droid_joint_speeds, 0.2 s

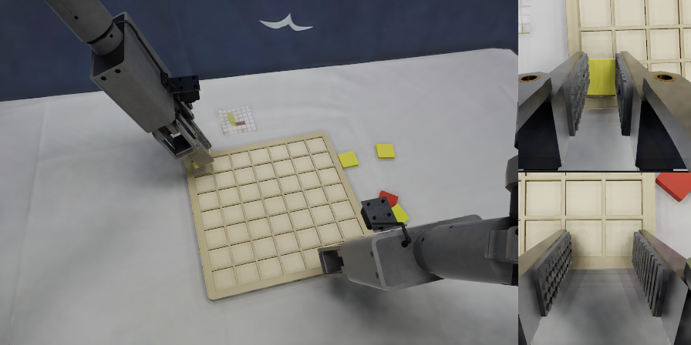R joints -51 93 45 -108 14 106 67, 397 -85 24, 43 5 -90, 9 -100 -2, 41. L joints 15 93 -52 -39 -70 81 45, 571 91 48, -4 -37 -93, -100 -5 7, 17. Camera 186 62 519, 58 -8 -81, -15 -99 -1

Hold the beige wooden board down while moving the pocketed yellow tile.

[0.00, 0.00, 0.00, 0.00, 0.00, 0.00, 0.00, 0.46, 0.05, 0.01, 0.01, 0.06, 0.00, -0.07, 0.09, 0.81]
